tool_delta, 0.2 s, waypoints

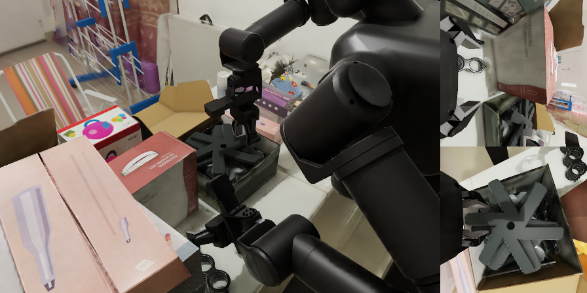R 76 683 876, 4 100 -2, -53 3 84, 57. L -40 699 549, -54 60 59, 74 1 67, 107. Camera 830, 0 64 77, 100 0 0

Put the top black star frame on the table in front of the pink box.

R499498516501500500501
